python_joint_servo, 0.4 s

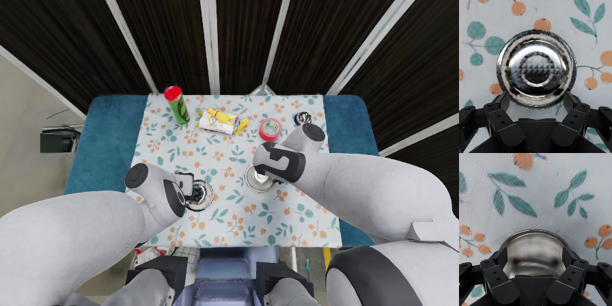R joints 7 18 0 -139 22 151 4, 462 -180 33, -9 17 -98, -89 -46 0, 77. L joints -20 6 1 -161 -55 166 76, 344 158 32, 2 -20 -98, -100 -8 0, 77. Camera 231 -9 846, 35 1 -94, 6 -100 2
right.servo_j([0.128, 0.319, -0.004, -2.425, 0.383, 2.640, 0.072])
right.gripper.move(0.077)
left.servo_j([-0.350, 0.113, 0.025, -2.806, -0.963, 2.904, 1.323])
left.gripper.move(0.077)

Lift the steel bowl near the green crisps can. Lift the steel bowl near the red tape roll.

right.servo_j([0.128, 0.335, 0.009, -2.390, 0.313, 2.602, -0.045])
right.gripper.move(0.085)
left.servo_j([-0.343, 0.128, 0.039, -2.773, -0.819, 2.850, 1.395])
left.gripper.move(0.085)
